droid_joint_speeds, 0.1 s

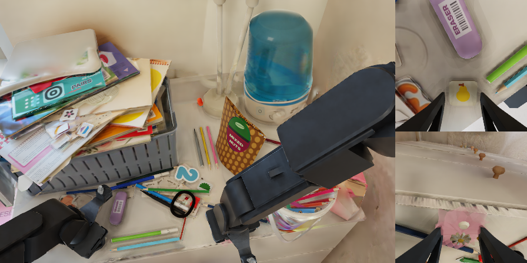R joints 89 178 -40 -90 14 39 2, 411 -39 14, 19 3 -98, -15 99 0, 44. L joints 63 -51 -96 88 72 -2 -51, 437 268 19, 15 -15 -98, -69 -72 0, 47. Camera 114 82 765, 62 -11 -78, -17 -98 0

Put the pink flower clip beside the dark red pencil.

[-0.08, 0.00, -0.04, -0.06, -0.01, 0.01, -0.01, 0.61, 0.02, -0.04, 0.02, 0.05, 0.02, -0.02, 0.01, 0.53]
